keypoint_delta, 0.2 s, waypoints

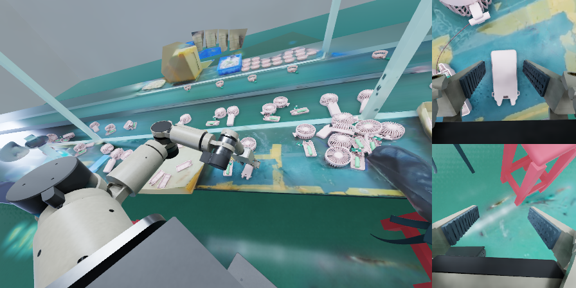R 532 786 -100, 35 85 38, 75 -1 -66, 76. L 1 621 424, 14 96 26, 87 0 -50, 59. Base. Head 41 52. Camera 642, -19 70 69, 97 26 0

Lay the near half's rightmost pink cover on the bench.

R500500500 L488452509493507471501504499 B500500500 E498499
